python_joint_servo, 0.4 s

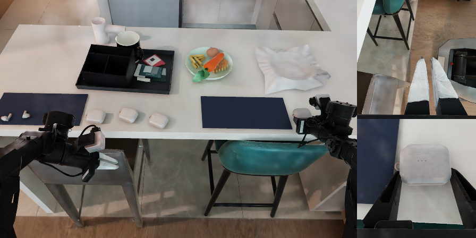R joints -10 140 -100 -2 13 -10, 601 -401 22, 82 9 -57, 12 -99 2, 59. L joints 1 118 -79 38 -55 70, 358 201 68, 16 -81 -57, -98 -21 1, 8. Camera 5 15 751, 61 2 -79, 6 -100 2
right.servo_j([-0.179, 2.435, -1.748, -0.028, 0.232, -0.181])
right.gripper.move(0.059)
left.servo_j([0.016, 2.066, -1.370, 0.667, -0.953, 1.216])
left.gripper.move(0.008)

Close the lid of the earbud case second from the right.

right.servo_j([-0.187, 2.447, -1.723, -0.052, 0.233, -0.181])
right.gripper.move(0.019)
